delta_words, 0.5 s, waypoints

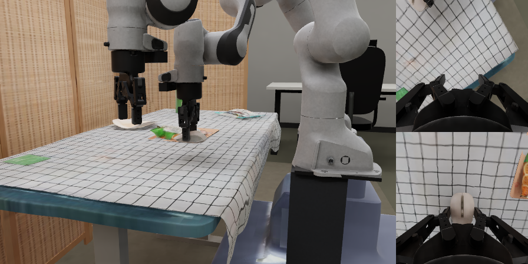R -26 216 1009, 0 100 -2, 29 2 96, 58. L -161 133 791, -2 100 -3, 52 -1 -85, 85. Camera 286, 0 20 98, 100 0 0

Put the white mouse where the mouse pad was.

R left 14 down 50 near 1 tipaway 1 close 40 L left 4 down 2 tipaway 2 tipright 1
